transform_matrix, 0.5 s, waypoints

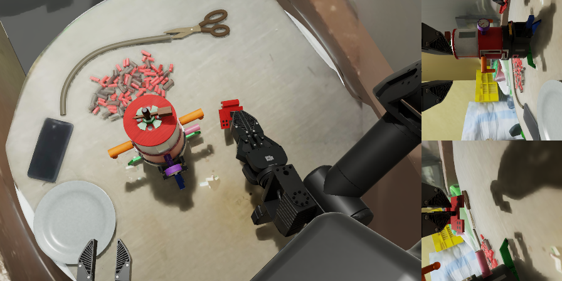R 345 -176 97, 87 -24 -43, 38 88 28, 8. L 284 170 212, 79 -59 -15, 60 80 3, 40. Camera 182 20 1005, 17 -13 -98, -61 -79 0
right matrix: -0.310 0.382 0.870 0.345 0.412 0.879 -0.239 -0.176 -0.857 0.284 -0.430 0.097; gripper: 0.008
left matrix: -0.107 0.601 0.792 0.284 0.113 0.799 -0.591 0.170 -0.988 0.026 -0.153 0.212; gripper: 0.040

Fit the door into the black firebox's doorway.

right matrix: -0.289 0.180 0.940 0.289 0.267 0.958 -0.101 -0.043 -0.919 0.222 -0.325 0.118; gripper: 0.000
left matrix: -0.106 0.601 0.792 0.284 0.113 0.799 -0.591 0.170 -0.988 0.027 -0.153 0.212; gripper: 0.041
